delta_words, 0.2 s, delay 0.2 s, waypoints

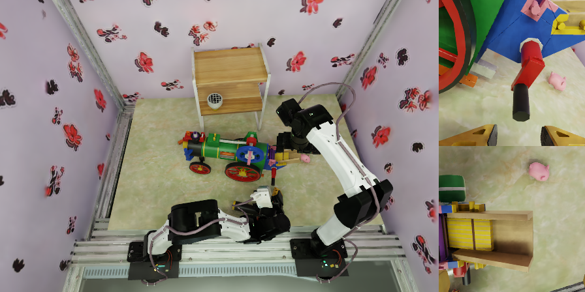R 263 728 431, 21 95 22, 97 -17 -17, 87. L 183 869 329, 28 22 93, 86 -49 -14, 31. Camera 961, -2 85 53, 100 2 0

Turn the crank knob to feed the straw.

R right 0 tipaway 0 open 1 L right 10 down 5 away 26 tipright 1 close 1
